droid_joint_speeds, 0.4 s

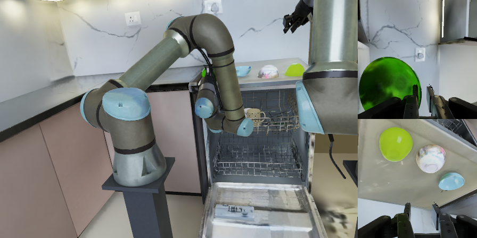R joints 79 -72 98 -160 -61 -27, 752 -180 -405, 68 37 -63, -48 88 0, 35. L joints 57 -25 100 -283 -60 105, 685 183 -539, 91 0 41, -41 0 91, 16. Camera -564 -4 -329, 90 28 -34, 25 -96 -12

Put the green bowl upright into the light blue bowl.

[0.00, 0.00, 0.00, 0.00, 0.00, 0.00, 0.60, 0.00, -0.02, 0.01, 0.02, 0.00, -0.01, 1.00]
